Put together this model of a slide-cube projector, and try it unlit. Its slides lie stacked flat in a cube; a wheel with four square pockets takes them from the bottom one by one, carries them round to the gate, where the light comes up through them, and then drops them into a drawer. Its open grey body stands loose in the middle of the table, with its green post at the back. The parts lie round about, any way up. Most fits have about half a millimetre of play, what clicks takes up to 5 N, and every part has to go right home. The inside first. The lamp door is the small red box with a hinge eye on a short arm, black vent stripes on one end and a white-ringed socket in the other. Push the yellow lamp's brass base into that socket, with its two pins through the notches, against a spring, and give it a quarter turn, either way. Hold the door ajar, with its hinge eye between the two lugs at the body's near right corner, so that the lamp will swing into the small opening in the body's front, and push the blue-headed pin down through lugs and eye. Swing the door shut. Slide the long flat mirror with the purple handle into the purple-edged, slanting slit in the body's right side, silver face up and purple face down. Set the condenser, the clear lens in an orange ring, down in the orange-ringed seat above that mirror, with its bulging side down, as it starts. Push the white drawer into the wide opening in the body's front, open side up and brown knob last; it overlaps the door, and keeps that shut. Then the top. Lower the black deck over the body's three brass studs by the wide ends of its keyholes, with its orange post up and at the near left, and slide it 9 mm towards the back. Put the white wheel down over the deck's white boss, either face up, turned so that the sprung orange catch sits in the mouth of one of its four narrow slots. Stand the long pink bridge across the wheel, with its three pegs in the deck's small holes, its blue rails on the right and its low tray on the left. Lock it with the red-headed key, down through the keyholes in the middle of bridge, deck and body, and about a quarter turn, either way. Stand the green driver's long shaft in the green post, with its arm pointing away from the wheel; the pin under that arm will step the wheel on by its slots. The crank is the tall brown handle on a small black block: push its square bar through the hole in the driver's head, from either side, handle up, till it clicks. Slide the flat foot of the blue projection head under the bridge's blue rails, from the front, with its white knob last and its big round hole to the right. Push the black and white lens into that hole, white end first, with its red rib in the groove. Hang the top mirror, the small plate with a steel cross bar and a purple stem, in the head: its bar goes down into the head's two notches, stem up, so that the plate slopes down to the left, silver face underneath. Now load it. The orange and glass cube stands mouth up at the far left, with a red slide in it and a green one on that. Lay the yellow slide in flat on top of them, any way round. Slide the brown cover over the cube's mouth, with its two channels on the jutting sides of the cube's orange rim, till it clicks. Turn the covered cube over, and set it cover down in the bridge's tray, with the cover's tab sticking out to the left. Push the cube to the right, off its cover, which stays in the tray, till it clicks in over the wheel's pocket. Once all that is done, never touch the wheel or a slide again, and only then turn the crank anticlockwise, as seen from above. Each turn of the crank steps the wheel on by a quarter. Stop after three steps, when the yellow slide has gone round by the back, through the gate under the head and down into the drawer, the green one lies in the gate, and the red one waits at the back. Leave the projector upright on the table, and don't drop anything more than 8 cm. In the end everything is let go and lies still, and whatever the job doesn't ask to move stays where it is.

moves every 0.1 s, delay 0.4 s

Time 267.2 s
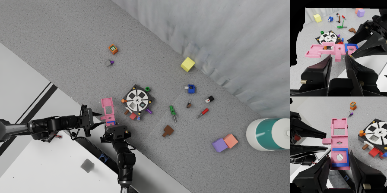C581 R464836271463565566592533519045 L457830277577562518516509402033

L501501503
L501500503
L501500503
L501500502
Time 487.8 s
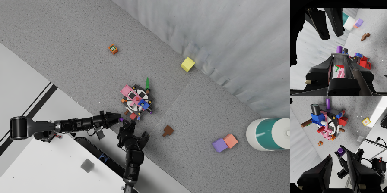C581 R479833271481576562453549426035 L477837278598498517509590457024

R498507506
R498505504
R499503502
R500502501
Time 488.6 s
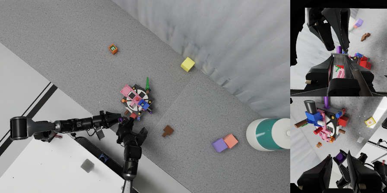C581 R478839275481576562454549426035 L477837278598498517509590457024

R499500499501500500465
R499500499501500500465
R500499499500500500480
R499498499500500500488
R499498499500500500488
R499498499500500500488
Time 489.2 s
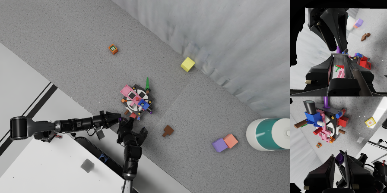C581 R478840275482576562453549426013 L477837278598498517509590457024

R500498499
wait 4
L500500500500499500517
L500500500500499500517
L500500501500499500514
hold
hold
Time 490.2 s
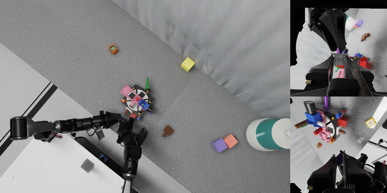C581 R478840275482576562453549426013 L477837278598498517509590457025

hold
hold
L491501497
L482501496
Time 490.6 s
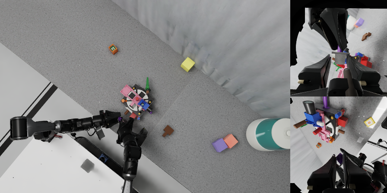C581 R478839274481577561453548426013 L477837279598498519510590457039

L475502495
L472503495500501501500
L480504496
L489505497
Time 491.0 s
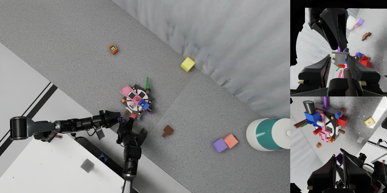C581 R478839275481577562453548426013 L475837278598497519510590457039

L495507498
L497508498
L497508498
L497508498
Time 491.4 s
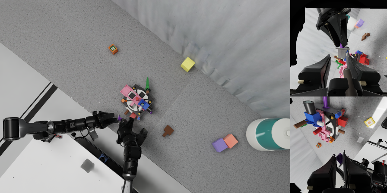C581 R478839275481577562453548426013 L469835277598496519512590457039

L498507498
L499505499
L500502499
hold
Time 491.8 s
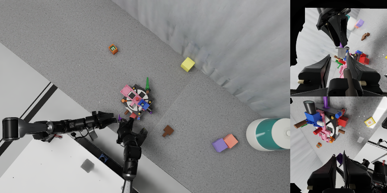C581 R478839275482576562453548426013 L469836277598497518511590457039

hold
hold
hold
R502500502501496496490 L500501503495499502500
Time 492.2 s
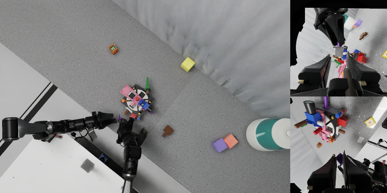C581 R478839275482576562453549426013 L468837277598498518509590457039

R504500505502492492490 L501503506489498504500
R508500509503483484490 L500505511480496508500
R512502512504477478490 L500504515472494510500
R515503514504472472490 L498505519465490512500
R517503514504469469490 L498508520461488513500
R518503515504467467490 L498509519459487514500
R518502515503466466490 L498509517458486514500
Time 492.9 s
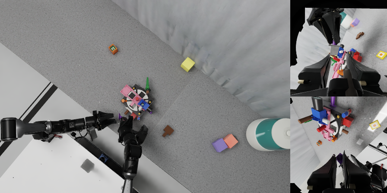C581 R480838278482575563470557423013 L468840278598510519503582442039

R518502515503466466490 L496508518459483513500
R518501514503466466490 L495509520461480514500
R519500514502466467490 L496510519465480513500
R519500514502466466490 L496512518468480513500
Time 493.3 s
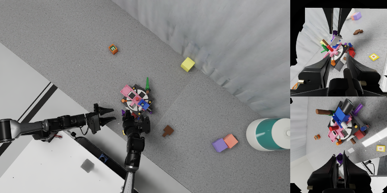C581 R485838285485577562518564425013 L467843285591535523503550413039

R519499513501465466490 L496511514476484510500
R519498513501465466490 L497508509481488508500
R519497513501465467490 L498505505489493505500
R519496513501466467490 L499503502494497503500
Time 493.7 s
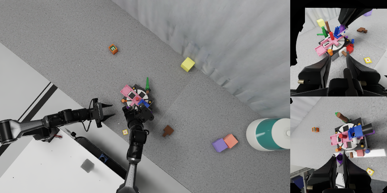C581 R491838291489579561564552444013 L466845291579556524520514403039

R518497512500468469490 L500502501497499502500
R517497510500471471490 L500502501
R513504505499479479490 L500501501
R510509501500486485490 L500501501
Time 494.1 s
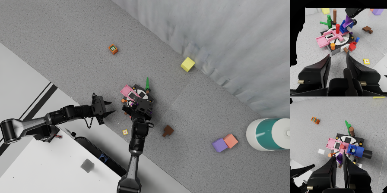C581 R497838298492580559594526477013 L465847293573564523529502404039

R506506497500493492490
R505501497501497495490
R504495496501499497490
R504494496
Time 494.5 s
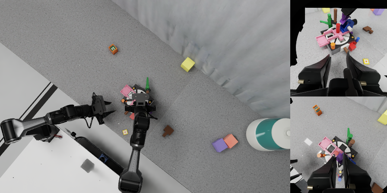C581 R500841302495582557600503505013 L465847294573565523530500404039

R504494496
R504494496
R503494496
R501494497
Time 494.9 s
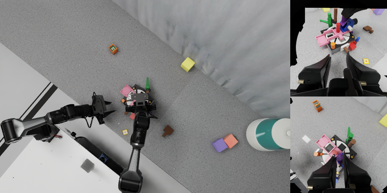C581 R500843303496582556600501507013 L465847294572565522529500404039

R500495498
R500497499
hold
hold
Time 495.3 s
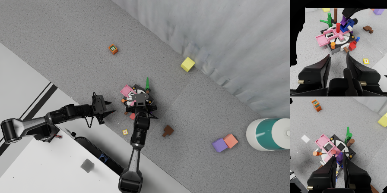C581 R501842302497582557600499507013 L465847294572565522529500404039

hold
R500502499
R501504498500499501490
R501505498
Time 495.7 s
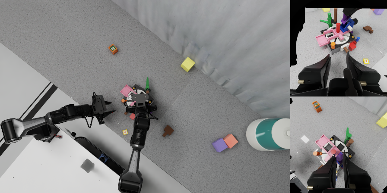C581 R501841302497582557600499507013 L465847294572565522529500404039

R501505500
R499503501
R498502502
R498500502
R498500502
R497499502
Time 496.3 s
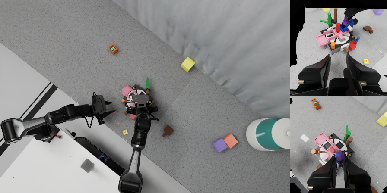C581 R502843301497583556600498508013 L465847294572565522529500404039

R497499502
R498499501
hold
hold
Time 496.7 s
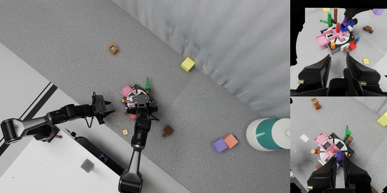C581 R502843301497582556600498508013 L465847294572565522529500404039

hold
hold
hold
R500502500501499500490
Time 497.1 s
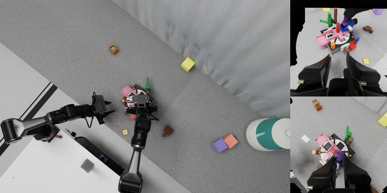C581 R502843301496582557600499508013 L465847294572565522529500404039

R500503500
R499503500
R499502500
R500501500
R501501500
R500501501
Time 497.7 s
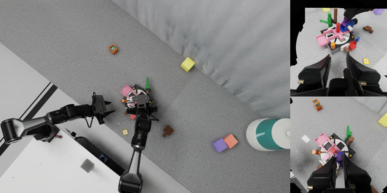C581 R502844301496582558600499509013 L465847294572565522529500404039

R499502502
R499502501
R499503500
R499505500
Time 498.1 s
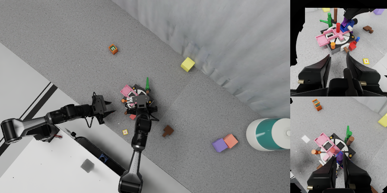C581 R502844301496581558600499509013 L465847294572565522529500404039

R499505501
R499503501
hold
hold
hold
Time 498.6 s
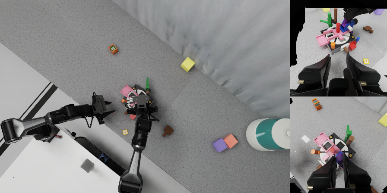C581 R502845301496582558600499508013 L465847294572565522529500404039

hold
R499501501
R499503501
R499504501
R499505500
R499504500
R500504500
R500504500
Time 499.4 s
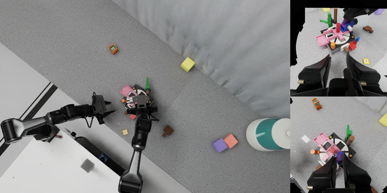C581 R502846301495581558600499508013 L465847294572565522529500404039

R500504500
R500503500
R500502500
hold
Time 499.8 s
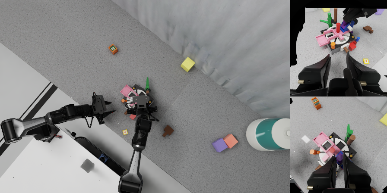C581 R502847301495581558600500509013 L465847294572565522529500404039

hold
hold
hold
hold
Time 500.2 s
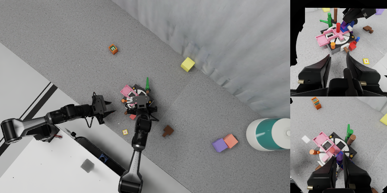C581 R502847301495581558600500509013 L465847294572565522529500404039

R500501500500500500514
R500500500500500500509
R500500500500500500506
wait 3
R501492491 L504504492498501497505
R501486482 L508507483496503494505
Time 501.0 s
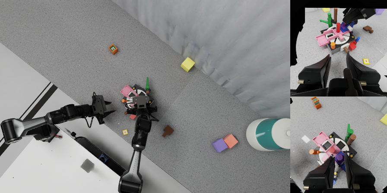C581 R502848301495581558600500509022 L465847294572565522529500404039

R510471478500503500500 L514515467494504488500
R519459477499506500500 L519522453493504484500
R542474480498509501500 L523528444497502483500
R560492483497511501500 L525531441502499484500
R570519485497512501500 L521527452507494493500
R546521491497507501500 L511520471508492501500
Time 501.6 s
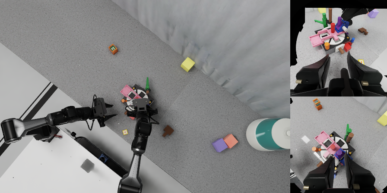C581 R504840297496581559600499508022 L469851285579559516525492404044

R542531494498506502500 L508521475510489510500
R534539497499506502500 L509521482507493509500
R531548497499507502500 L510524487505497507500
R522545497499506502500 L506516492503501503500
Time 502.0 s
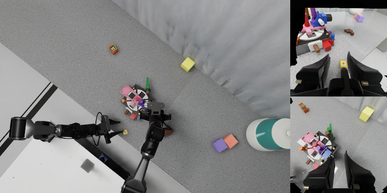C581 R524840291504582557600498495022 L476860267585550519527491404044

R514537498499505502500 L504505494502503501500
R507521500500503502500 L503497493501504499500
R504510500 L503495492501505499500
R502505500 L502496492501505499500
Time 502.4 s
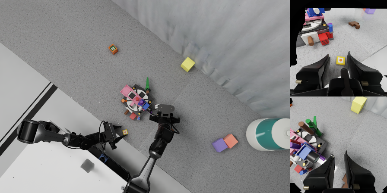C581 R533853289507583556599499488022 L479868265577556531537500407044

R501503500 L502496492501505499500
R501504499 L501496492501505499500
R500504499 L501498494500504499500
R500504499 L500498496
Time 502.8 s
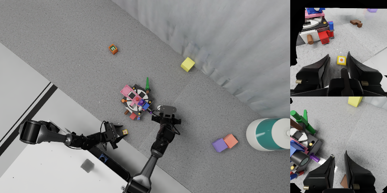C581 R535857289508583556599499487022 L479868265577556531537500407044

R500503500 L499499498
hold
L498501501
L498502501
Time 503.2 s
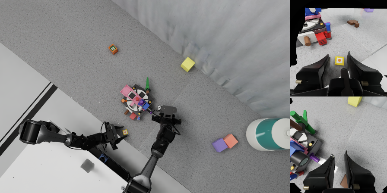C581 R535858289508583556599500486022 L480868263579555528533501406044

L499501501
hold
hold
hold
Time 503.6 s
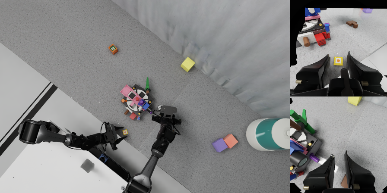C581 R535858289507583555599501486022 L480867263579554528533500406044

L503505501
L505509502
L508513502500501501500
L509516503
L508514504
L508510505
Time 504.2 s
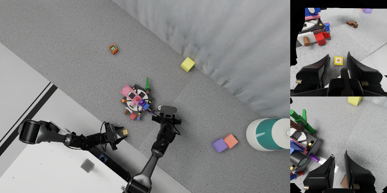C581 R535858289507583555599501486022 L480868263580554527533500405044

L507506505
L507504504
L506502504
L505500504
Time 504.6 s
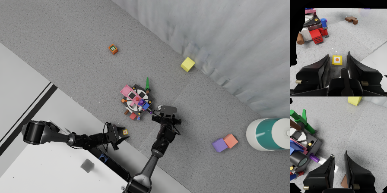C581 R535858289507583555599501486022 L482873263579556526530501405044

L504500504
L504500504
L504500505
L504500505
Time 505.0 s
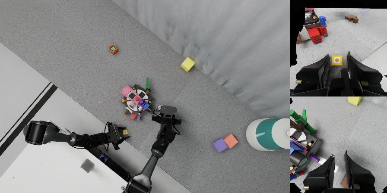C581 R535858289507583555599501486022 L482874263579556525530501405044

L502500504
L501500503
L500500502
hold
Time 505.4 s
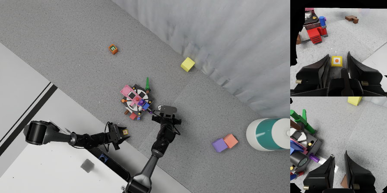C581 R535858289507583555599501486022 L483874263579556526530500405044

hold
hold
hold
hold
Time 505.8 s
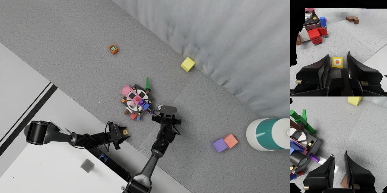C581 R535858289507583555599501486022 L483874263579555526531501405044

L500500501500500500460
L500500500500500500460
L500500500500500500471
L500500500500500500477
L500500500500500500477
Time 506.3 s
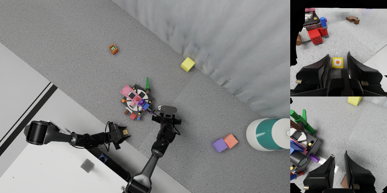C581 R535858289507583555599501486022 L483874264579555527531501405030

L500500500500500500477
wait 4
L498491499
L496481499
L495463509499500496490
L497447518498501492490
L496440533498500490490
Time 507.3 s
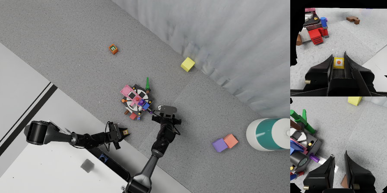C581 R535858289507583555599501486022 L483874264579555527532501405025

L493439543498500489490
L490451554500497491490
L489462560500495493490
L488474565502493497490
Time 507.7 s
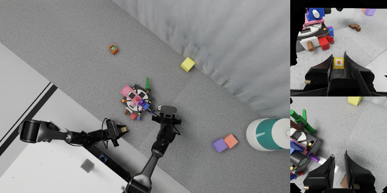C581 R535858289507583555599501486022 L481861271581551529535497406025

L487481567502492499490
L487484568502492500490
L488485569500493499490
L491486569499496500490
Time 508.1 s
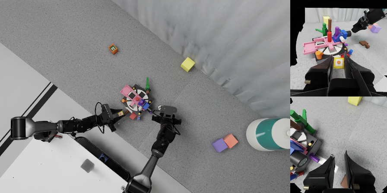C581 R535858289507583555599501486022 L477848293582544537544493411025

L493489569499498501490
L491493568498501504490
L489495567497502505490
L483503565495501506490
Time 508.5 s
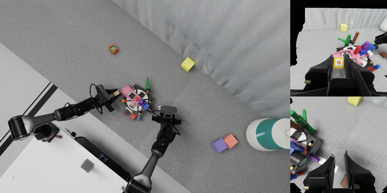C581 R535858289507583555599501486022 L472843320576543549556495417025

L477508563494500507490
L475518560494497505490
L474524559495496504490
L481530549497494501490
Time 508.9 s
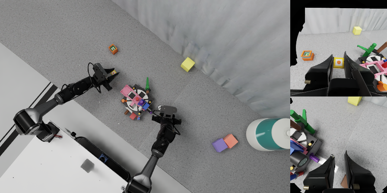C581 R535858289507583555599501486022 L467843345572548551558499419025

L488531540499494499490
L499521528500495497490
L508510520501497496490
L510495510501498495490
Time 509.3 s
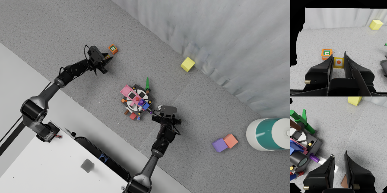C581 R535858289507583555599501486022 L457854367563557552563501423025

L509487502501500495490
L508482497500501494490
L508481495500502494490
L509482495500502494490
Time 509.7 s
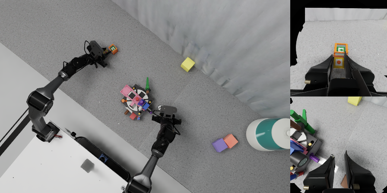C581 R535858289507583555599501486022 L455866376559558556567503426025

L508482495500502495490
L507484494500502496490
L506487494500502497490
L504491496
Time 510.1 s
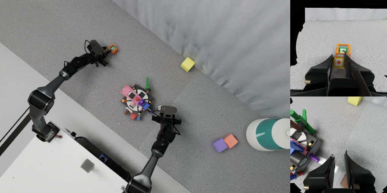C581 R535858289507583555599501486022 L455866377559558557568502427025

L503496497
L502499498
hold
hold
